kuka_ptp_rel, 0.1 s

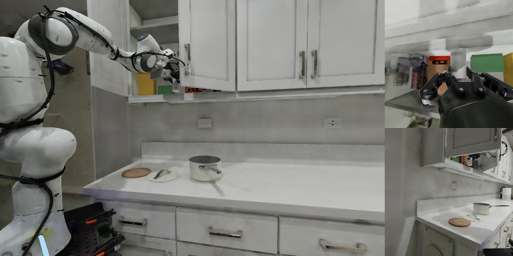R joints 39 -8 -18 -104 11 158 -17, 661 243 609, 79 41 -46, -46 89 -1, 46. Camera 94 -683 356, 60 80 -5, 80 -60 -2

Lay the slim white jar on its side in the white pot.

PTP_REL {A1 -0.38, A2 -0.84, A3 0.25, A4 -0.94, A5 -0.30, A6 -0.53, A7 0.11}
GRIP(6.0)
